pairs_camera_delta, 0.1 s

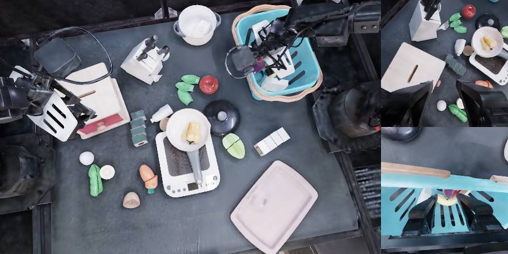R 206 -181 702, -1 13 99, -42 -90 12, 44. L -218 -41 495, 30 -7 95, 75 64 -18, 37. Camera 702, 1 -25 -97

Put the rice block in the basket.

R: position x=-14 y=-25 z=-61 rotation rx=+0.4 ry=-1.6 rz=-1.1 grip=+1 | L: rotation rx=+0.1 ry=-0.1 rz=-0.1 grip=-1
